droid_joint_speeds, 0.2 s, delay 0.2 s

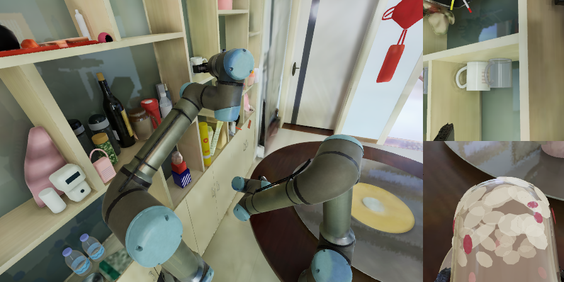R joints -30 -103 -128 -61 48 -49, 452 -140 67, 44 -57 -69, -85 -51 -12, 80. L joints -120 -80 -72 -46 146 -14, 431 159 828, 87 46 -17, -47 89 0, 87. Camera -338 -2 977, 82 19 -55, 17 -98 -9

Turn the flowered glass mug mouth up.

[-0.13, 0.14, -0.03, 0.23, 0.21, 0.32, 0.55, 0.00, 0.00, 0.00, 0.00, 0.00, 0.00, 0.00]
